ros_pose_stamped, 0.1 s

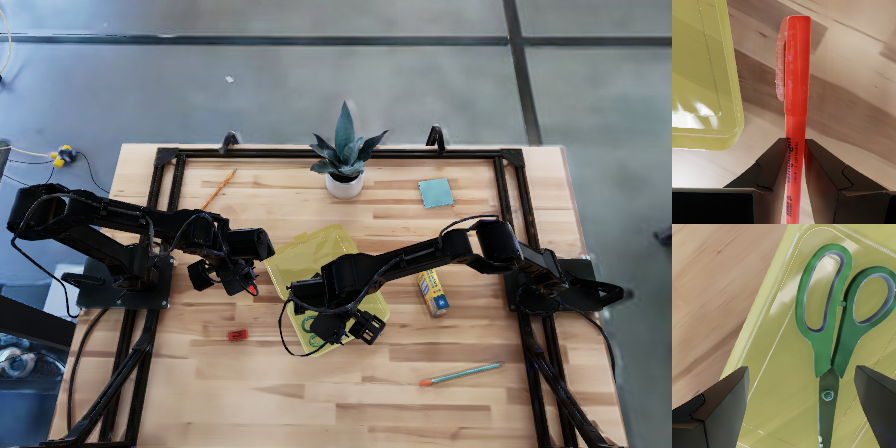R -97 -9 73, -10 7 -99, 61 79 -1, 56. L 19 219 72, 7 -15 -99, -42 89 -16, 9. Camera -312 -10 1042, 42 1 -91, 1 -100 -1
right_pose: {position: {x: -0.0966, y: -0.0087, z: 0.0730}, orientation: {x: -0.320, y: -0.945, z: -0.016, w: 0.059}}
right_gripper: {position: 0.0558}
left_pose: {position: {x: 0.0187, y: 0.2188, z: 0.0720}, orientation: {x: -0.217, y: 0.973, z: -0.080, w: 0.018}}
left_gripper: {position: 0.0088}

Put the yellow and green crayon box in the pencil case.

right_pose: {position: {x: -0.1399, y: -0.0530, z: 0.0748}, orientation: {x: -0.232, y: -0.972, z: -0.012, w: 0.042}}
right_gripper: {position: 0.0562}
left_pose: {position: {x: 0.0188, y: 0.2188, z: 0.0720}, orientation: {x: -0.217, y: 0.973, z: -0.080, w: 0.018}}
left_gripper: {position: 0.0000}
